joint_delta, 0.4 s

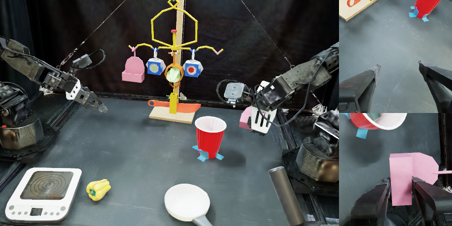R joints 29 -24 48 -38 80 51, 32 -259 161, 61 16 -78, 79 -20 58, 27. L joints -7 -46 71 63 26 -95, 53 208 152, 30 -77 -57, -83 -50 24, 57. Camera -808 -98 618, 88 9 -47, 12 -99 4

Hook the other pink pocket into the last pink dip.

R464539485390540468473 L265617420415697358501
